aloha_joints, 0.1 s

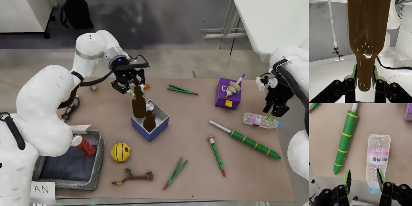R joints 26 14 -44 -112 15 96 -104, 468 -511 102, -36 23 -91, 92 -9 -39, 56. L joints -10 54 -7 -53 -69 47 -65, 476 41 273, -88 -48 0, 48 -88 0, 31. Camera 28 -5 952, 51 -2 -86, -2 -100 0
[-0.182, 0.941, -0.114, -0.923, -1.199, 0.812, -1.130, 0.36, 0.460, 0.243, -0.774, -1.947, 0.261, 1.683, -1.811, 0.63]

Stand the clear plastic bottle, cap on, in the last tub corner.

[-0.182, 0.934, -0.117, -0.921, -1.201, 0.806, -1.136, 0.00, 0.462, 0.214, -0.803, -1.993, 0.194, 1.778, -1.772, 0.63]
